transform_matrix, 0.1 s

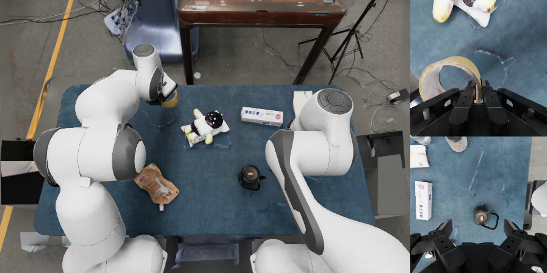R 329 -250 322, 1 -1 -100, -100 -1 -1, 85. L 617 224 115, -1 -1 -100, -83 56 0, 7. Camera 51 4 1112, 38 2 -93, 3 -100 -1
right matrix: 0.010 -1.000 0.011 0.329 -1.000 -0.010 -0.014 -0.250 0.014 -0.011 -1.000 0.322; gripper: 0.085
left matrix: -0.565 -0.825 -0.006 0.617 -0.825 0.565 -0.005 0.224 0.008 0.002 -1.000 0.115; gripper: 0.007

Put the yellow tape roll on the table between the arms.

left matrix: -0.593 -0.805 0.000 0.565 -0.805 0.593 -0.004 0.200 0.003 -0.002 -1.000 0.140; gripper: 0.000
